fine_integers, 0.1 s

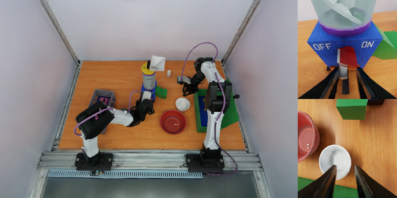R 396 -220 99, -21 47 -86, 97 -1 -24, 30. L 357 14 83, 87 -19 -46, -22 -98 -1, 30. Camera -160 -12 966, 51 2 -86, 1 -100 -1
39565,-22010,9872,-19205,-17875,-2307,3024,35713,1404,8267,25766,-2977,15792,2981

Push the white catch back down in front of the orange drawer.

39546,-22014,9859,-19213,-17866,-2312,2968,35601,2193,7819,26069,-2411,15533,3052
